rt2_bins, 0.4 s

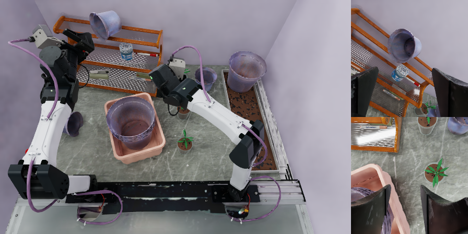R 361 -13 253, 80 1 -60, -7 -99 -11, 49. L 442 308 424, 99 13 9, 5 -80 60, 88. Camera -179 -3 950, 51 -4 -86, -1 -100 4

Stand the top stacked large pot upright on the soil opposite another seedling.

0 100 152 133 130 128 137 110 128 128 128 128 128 128 0
